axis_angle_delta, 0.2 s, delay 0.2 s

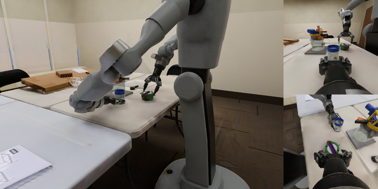R 288 -17 40, 18 47 -86, 93 -36 0, 99. L 401 133 18, -2 -97 -26, -100 3 0, 61. Camera -246 975 371, 49 -82 -29, -86 -51 0

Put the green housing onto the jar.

right position: 0.2 0.5 -1.2; rotation: -0.83 0.55 -0.07 0.2; gripper: 10.0
left position: 0.0 0.0 0.0; rotation: 0.78 0.17 -0.61 0.1; gripper: 2.0
